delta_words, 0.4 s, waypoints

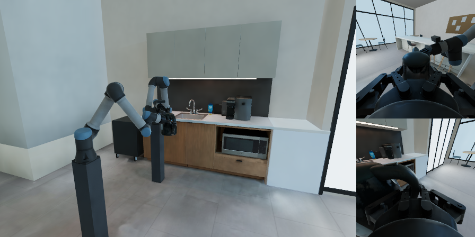R -38 405 1611, 83 35 43, 46 1 -89, 23. L -133 345 1806, 43 27 -86, -89 -3 -45, 75. Camera 611, 0 22 98, 100 0 0

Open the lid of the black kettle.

R right 0 close 23 L right 15 down 5 near 30 tipnear 1 ccw 1 close 1
